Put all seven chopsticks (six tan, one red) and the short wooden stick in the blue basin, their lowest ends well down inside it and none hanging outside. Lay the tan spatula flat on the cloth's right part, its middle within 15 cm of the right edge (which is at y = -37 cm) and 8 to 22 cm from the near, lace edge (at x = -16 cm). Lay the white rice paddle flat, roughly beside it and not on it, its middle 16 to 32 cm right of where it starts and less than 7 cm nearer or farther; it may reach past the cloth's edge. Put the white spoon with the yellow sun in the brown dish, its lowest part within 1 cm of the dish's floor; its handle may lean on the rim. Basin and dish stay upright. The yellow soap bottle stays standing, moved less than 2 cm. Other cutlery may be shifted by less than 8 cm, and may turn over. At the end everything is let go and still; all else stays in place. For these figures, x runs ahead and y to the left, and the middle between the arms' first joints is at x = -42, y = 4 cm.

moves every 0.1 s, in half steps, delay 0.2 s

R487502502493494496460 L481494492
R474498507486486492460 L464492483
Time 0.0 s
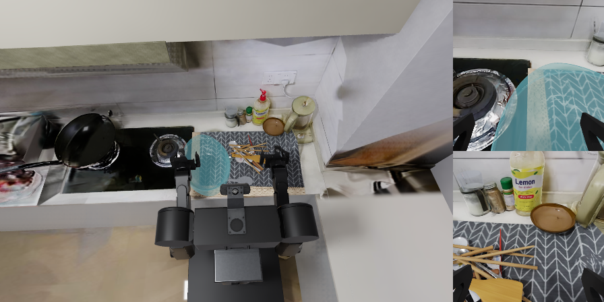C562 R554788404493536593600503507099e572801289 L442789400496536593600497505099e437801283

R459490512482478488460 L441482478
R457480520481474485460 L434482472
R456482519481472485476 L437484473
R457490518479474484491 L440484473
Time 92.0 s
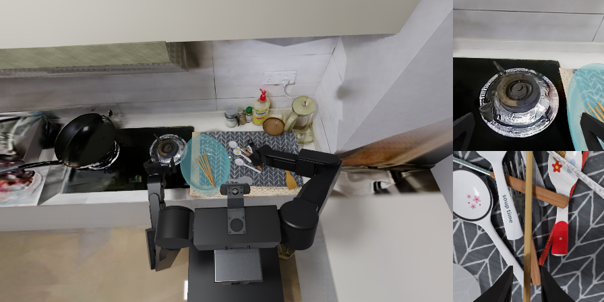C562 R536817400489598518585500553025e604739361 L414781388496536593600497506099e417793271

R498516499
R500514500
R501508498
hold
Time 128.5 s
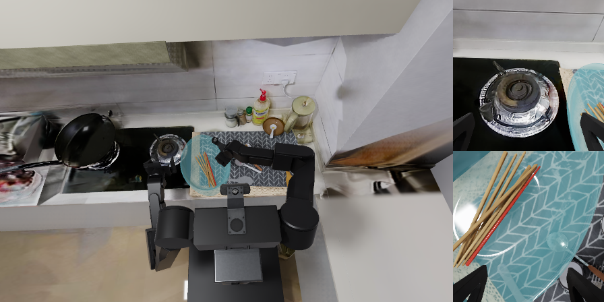C562 R490796395467592520557503582072e582742371 L414781388496536593600497506099e417793271

R553502456503464504500
R549504463500476500500
R560504473501480498500
R553498460503466504500
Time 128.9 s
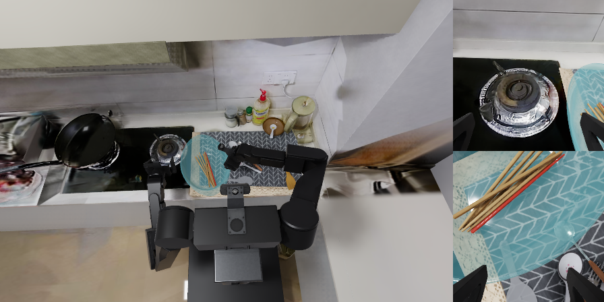C562 R500796389461591515540502592072e594740367 L414781388496536593600497506099e417793271

R548498469502478501500
R562498481504482500500e554482470
R555494468507466504500e555478468
R546494477504480502500
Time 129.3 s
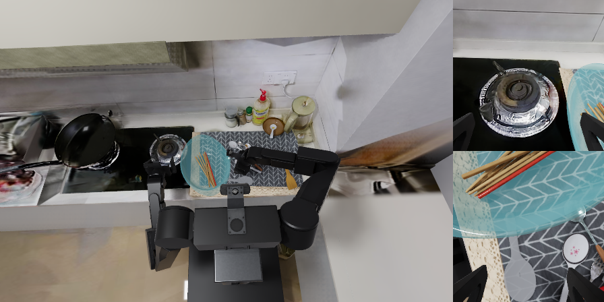C562 R509799383458590508523503597072e603737362 L414781388496536593600497506099e417793271

R548518482503490499500
R538534471503480504500
R539542469496484498500
R539558487496498495500
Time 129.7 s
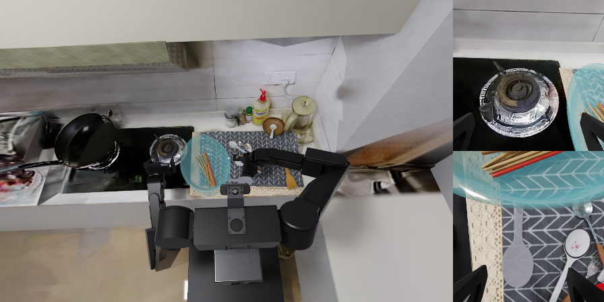C562 R515799379453588504506498600072e610735358 L414781388496536593600497506099e417793271

R519556503
R514558496497504496500
R508550493
R501530494
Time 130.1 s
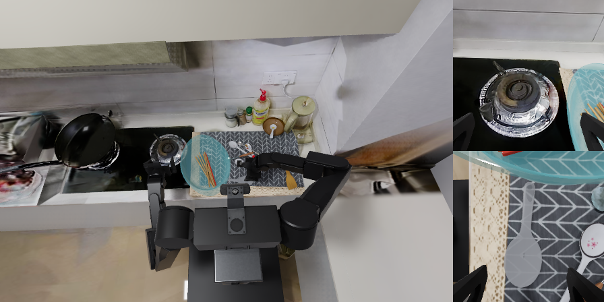C562 R520809377453588502502498600072e611737356 L414781388496536593600497506099e417793271

R497522496
R499522497
R499526493
R500524491
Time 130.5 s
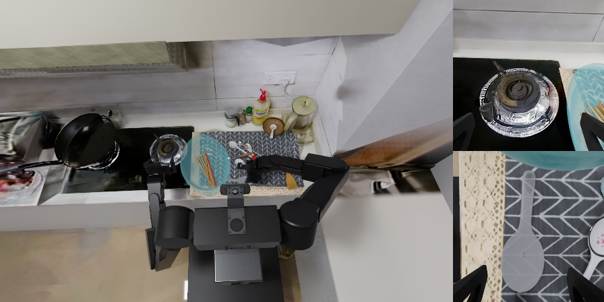C562 R520814377454589503503498600072e611740356 L414781388496536593600497506099e417793271

R499516493
R500516496e497514496
R498518495e496516495
R497518494
